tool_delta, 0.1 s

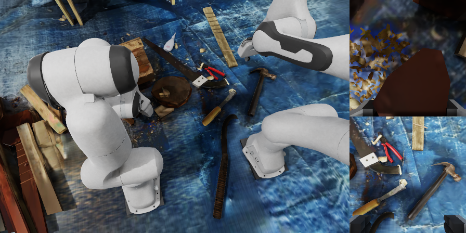R 354 653 566, 1 100 1, 97 -2 26, 78. L -206 927 441, 0 100 -1, 87 0 -49, 63. Camera 970, 0 92 40, 100 0 0

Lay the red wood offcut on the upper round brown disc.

R500500500500500500501 L524520427500500503496
